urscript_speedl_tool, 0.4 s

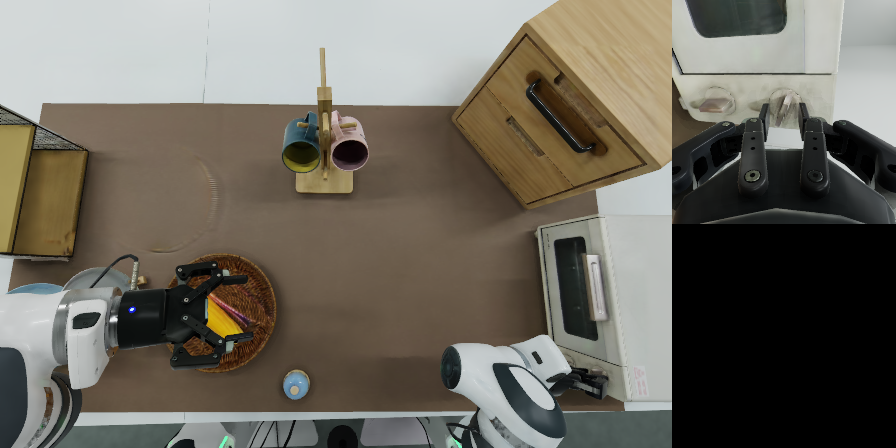R 532 611 -219, 96 25 -15, 24 -97 -9, 32. L -131 455 -56, 90 42 6, 24 -38 -89, 87. Camera 758, 1 99 16, 100 -1 0

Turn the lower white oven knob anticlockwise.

speedl(in_tool([-0.002, -0.053, -0.047, 0.01, -0.01, 0.30]), a=5) # right
rq_move(163) # right
speedl(in_tool([0.000, 0.000, 0.000, 0.00, 0.00, 0.00]), a=5) # left
rq_move(1) # left
